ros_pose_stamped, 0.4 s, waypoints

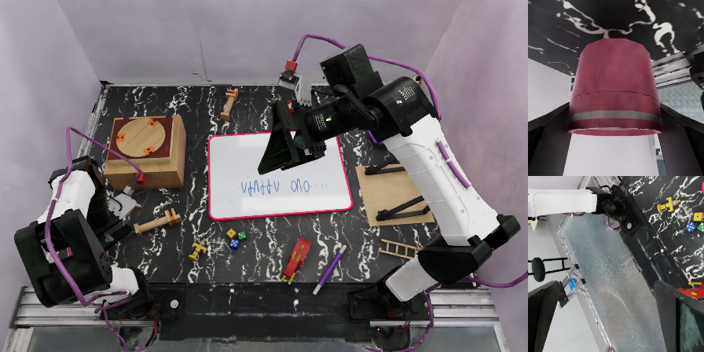R 178 -12 390, -2 84 -54, 54 -44 -71, 91. L 124 446 80, -22 22 -95, -63 -77 -3, 76. Camera -168 12 930, 51 -1 -86, 0 -100 1
right_pose: {position: {x: 0.1781, y: -0.0117, z: 0.3895}, orientation: {x: -0.840, y: -0.253, z: -0.125, w: 0.463}}
right_gripper: {position: 0.0908}
left_pose: {position: {x: 0.1239, y: 0.4456, z: 0.0798}, orientation: {x: -0.930, y: 0.331, z: 0.143, w: 0.066}}
left_gripper: {position: 0.0760}

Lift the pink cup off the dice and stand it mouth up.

right_pose: {position: {x: 0.1779, y: -0.0118, z: 0.3898}, orientation: {x: -0.840, y: -0.253, z: -0.125, w: 0.463}}
right_gripper: {position: 0.0911}
left_pose: {position: {x: 0.1165, y: 0.4437, z: 0.0823}, orientation: {x: -0.929, y: 0.328, z: 0.160, w: 0.060}}
left_gripper: {position: 0.0357}
